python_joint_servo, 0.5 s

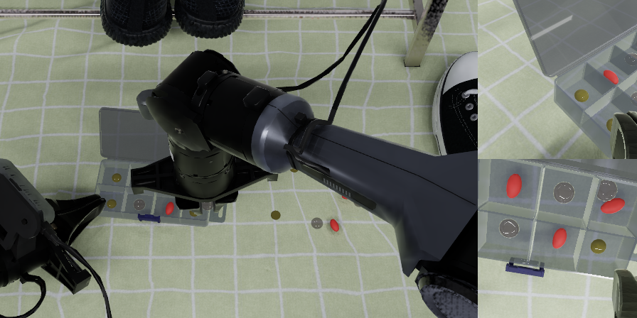R joints 49 121 -91 0 65 45, 270 15 51, -3 -1 -100, 10 -100 1, 12. L joints -6 112 -10 40 -70 5, 269 145 31, 61 -65 -45, -72 -69 1, 0. Camera 12 -1 714, 42 -3 -91, -1 -100 2
right.servo_j([0.859, 2.110, -1.589, -0.004, 1.128, 0.779])
right.gripper.move(0.012)
left.servo_j([-0.107, 1.955, -0.180, 0.693, -1.221, 0.080])
left.gripper.move(0.000)

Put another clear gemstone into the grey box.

right.servo_j([0.891, 2.170, -1.682, -0.024, 1.165, 1.040])
right.gripper.move(0.000)
left.servo_j([-0.114, 1.980, -0.186, 0.668, -1.221, 0.093])
